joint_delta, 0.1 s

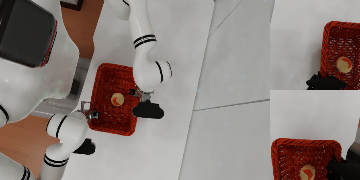R joints 33 97 -131 -129 54 103 167, 133 -117 120, -8 14 -99, -99 -11 7, 15. L joints -81 -109 -52 -54 -76 84 202, 311 0 119, -7 0 -100, -99 -10 7, 16. Camera 320 -104 892, -4 16 -99, 97 23 0

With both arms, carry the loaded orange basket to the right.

R490432528518550468397485 L505500499470511496423484
